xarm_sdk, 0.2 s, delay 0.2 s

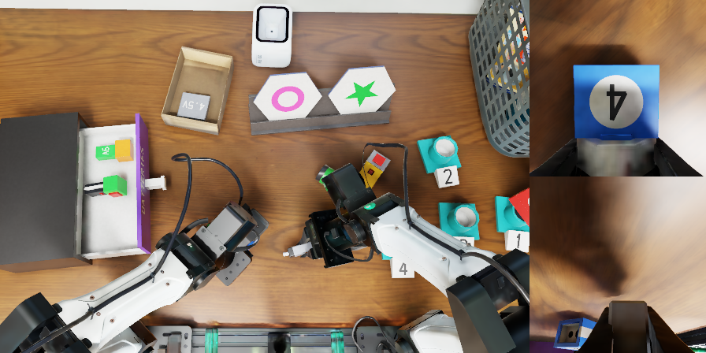R 178 -60 32, -11 50 -86, -96 -27 -4, 18. L 176 80 28, 23 -23 -94, -70 -71 0, 39. Camera 26 34 900, 33 -2 -94, 0 -100 2
right.set_servo_cartesian([178.5, -59.9, 32.2, -177.4, 30.9, -73.0])
right.set_gripper_position(158)
left.set_servo_cartesian([175.8, 79.9, 27.7, 179.7, -19.3, -44.3])
left.set_gripper_position(342)

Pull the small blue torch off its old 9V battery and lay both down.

right.set_servo_cartesian([165.3, -64.4, 18.0, -180.5, 30.2, -74.6])
right.set_gripper_position(0)
left.set_servo_cartesian([174.6, 78.2, 28.0, 179.7, -19.3, -44.7])
left.set_gripper_position(0)
